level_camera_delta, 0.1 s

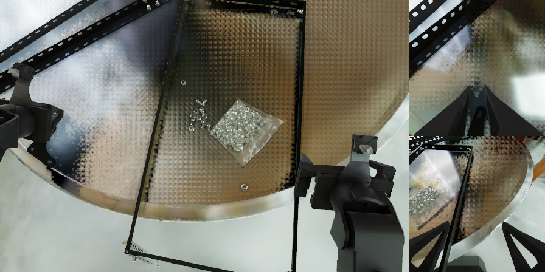R 197 556 174, 4 62 79, 100 2 -7, 99. L -349 594 304, 15 79 59, 97 0 -26, 28. Camera 607, -5 92 38, 100 5 0

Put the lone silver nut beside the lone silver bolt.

L505497504501500499502
